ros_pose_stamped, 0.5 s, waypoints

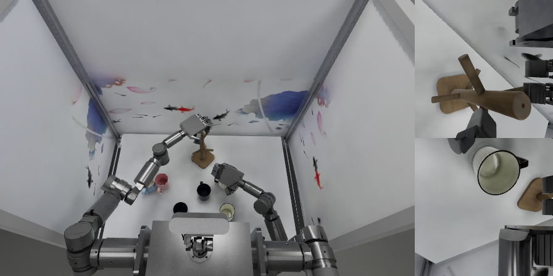R 437 -133 170, 34 -22 -91, -83 -52 -19, 102, tips -59 -38 150, -92 -154 147, -68 -174 144, -6 -90 64. L 648 19 291, 1 -12 -99, 92 -39 5, 50, tips -58 80 130, -65 136 125, -43 164 129, -11 105 32. Camera -106 -17 1418, 54 0 -84, 2 -100 1
right_pose: {position: {x: 0.4374, y: -0.1331, z: 0.1699}, orientation: {x: 0.846, y: -0.492, z: 0.206, w: 0.007}}
right_gripper: {position: 0.1019}
right_thumb: {thumb_x: -0.0591, thumb_y: -0.0383, thumb_z: 0.1498}
right_index: {index_x: -0.0921, index_y: -0.1540, index_z: 0.1473}
right_middle: {middle_x: -0.0678, middle_y: -0.1738, middle_z: 0.1442}
right_ring: {ring_x: -0.0056, ring_y: -0.0902, ring_z: 0.0645}
left_pose: {position: {x: 0.6476, y: 0.0193, z: 0.2910}, orientation: {x: 0.833, y: 0.550, z: -0.029, w: 0.050}}
left_gripper: {position: 0.0505}
left_thumb: {thumb_x: -0.0578, thumb_y: 0.0805, thumb_z: 0.1301}
left_index: {index_x: -0.0647, index_y: 0.1357, index_z: 0.1247}
left_middle: {middle_x: -0.0435, middle_y: 0.1639, middle_z: 0.1292}
left_ring: {ring_x: -0.0111, ring_y: 0.1049, ring_z: 0.0321}

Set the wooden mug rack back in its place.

right_pose: {position: {x: 0.4375, y: -0.1331, z: 0.1701}, orientation: {x: 0.846, y: -0.492, z: 0.207, w: 0.007}}
right_gripper: {position: 0.1042}
right_thumb: {thumb_x: -0.0590, thumb_y: -0.0388, thumb_z: 0.1496}
right_index: {index_x: -0.0915, index_y: -0.1531, index_z: 0.1473}
right_middle: {middle_x: -0.0672, middle_y: -0.1729, middle_z: 0.1443}
right_ring: {ring_x: -0.0055, ring_y: -0.0902, ring_z: 0.0648}
left_pose: {position: {x: 0.6468, y: 0.0182, z: 0.2852}, orientation: {x: 0.833, y: 0.551, z: -0.034, w: 0.049}}
left_gripper: {position: 0.0091}
left_thumb: {thumb_x: -0.0568, thumb_y: 0.0942, thumb_z: 0.1159}
left_index: {index_x: -0.0579, index_y: 0.1182, index_z: 0.1157}
left_middle: {middle_x: -0.0266, middle_y: 0.1190, middle_z: 0.1108}
left_ring: {ring_x: -0.0111, ring_y: 0.1049, ring_z: 0.0323}
